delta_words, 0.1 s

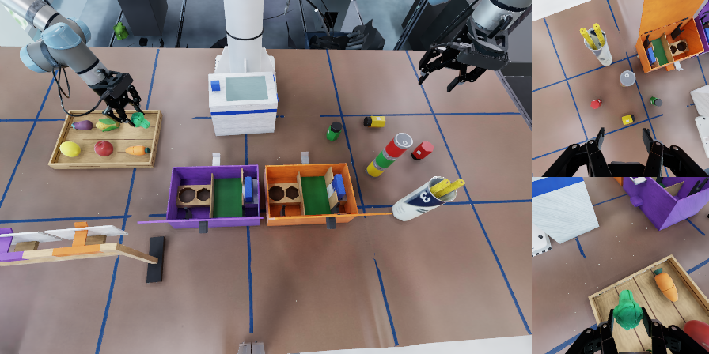R -433 737 576, 31 94 -14, -38 -1 -92, 54. L 487 477 518, 0 100 -1, -96 0 30, 75. Camera 793, 4 90 43, 100 -5 0

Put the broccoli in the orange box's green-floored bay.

R right 11 up 30 near 6 tipaway 0 close 40 L right 0
